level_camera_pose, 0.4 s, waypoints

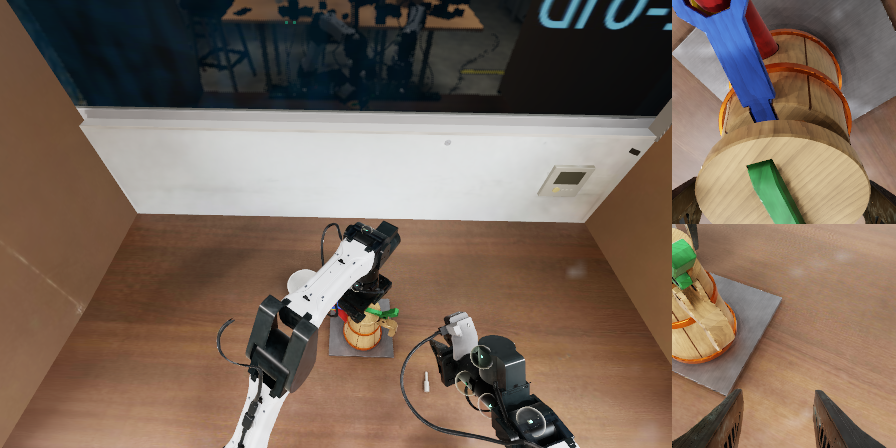R 235 722 298, -29 56 77, 94 0 34, 33. L 78 745 386, 8 100 -6, 66 0 75, 73. Camera 889, 1 75 66, 100 -1 0
R559681324471556577594500534033 L519686347508600494566500575073

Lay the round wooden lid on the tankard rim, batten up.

R559681324471556577594500534034 L519689347508600494565500576063
